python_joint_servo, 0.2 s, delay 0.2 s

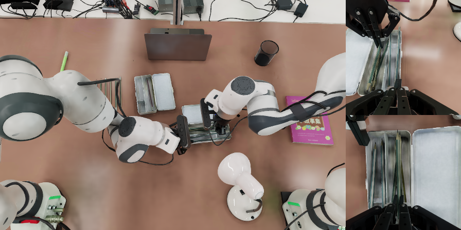R joints -32 52 70 -136 -72 133 -7, 328 -176 31, -1 8 -100, 99 14 0, 6. L joints -37 41 -26 -134 6 208 26, 252 -65 39, 9 -66 -75, -99 -13 -1, 0. Camera -23 14 965, 39 0 -92, 3 -100 1
right.servo_j([-0.554, 0.912, 1.218, -2.382, -1.261, 2.327, -0.116])
right.gripper.move(0.006)
left.servo_j([-0.643, 0.716, -0.450, -2.334, 0.102, 3.634, 0.445])
left.gripper.move(0.000)

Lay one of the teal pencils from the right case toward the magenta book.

right.servo_j([-0.639, 0.887, 1.333, -2.402, -1.181, 2.274, -0.161])
right.gripper.move(0.000)
left.servo_j([-0.638, 0.725, -0.451, -2.334, 0.107, 3.625, 0.444])
